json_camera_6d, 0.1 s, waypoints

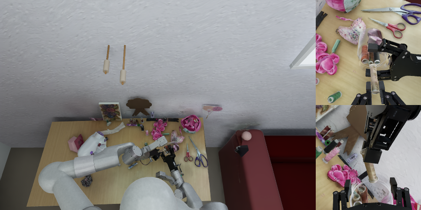R 49 276 1211, -37 -85 38, 60 -53 -60, 66. L 3 276 1161, 50 13 85, 50 76 -41, 13. Camera 1314, -1 -48 -88
{"right": {"position": [0.049, 0.276, 1.211], "rotation": [-0.712, -0.002, -0.702, 0.596, -0.530, -0.603], "gripper": 0.066}, "left": {"position": [0.003, 0.276, 1.161], "rotation": [0.705, -0.633, -0.320, 0.499, 0.763, -0.411], "gripper": 0.013}}

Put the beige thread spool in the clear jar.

{"right": {"position": [0.049, 0.276, 1.211], "rotation": [-0.713, -0.002, -0.701, 0.596, -0.530, -0.604], "gripper": 0.044}, "left": {"position": [0.013, 0.276, 1.170], "rotation": [0.718, -0.625, -0.306, 0.491, 0.766, -0.414], "gripper": 0.000}}
